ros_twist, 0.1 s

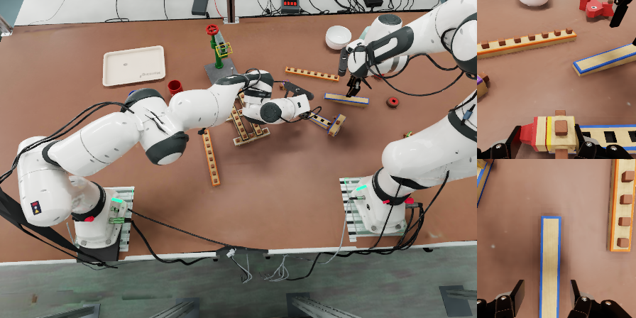R 445 -500 78, -1 0 -100, 96 -29 -1, 58. L 402 -288 35, 51 -51 -69, -63 -77 10, 64. Camera -257 11 1030, 39 -1 -92, -5 -100 -1

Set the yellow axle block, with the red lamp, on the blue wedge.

right_twist: {linear: {x: 0.000, y: 0.000, z: 0.000}, angular: {x: 0.00, y: 0.00, z: 0.00}}
right_gripper: {position: 0.057}
left_twist: {linear: {x: 0.003, y: 0.005, z: 0.049}, angular: {x: 0.00, y: 0.00, z: 0.00}}
left_gripper: {position: 0.024}
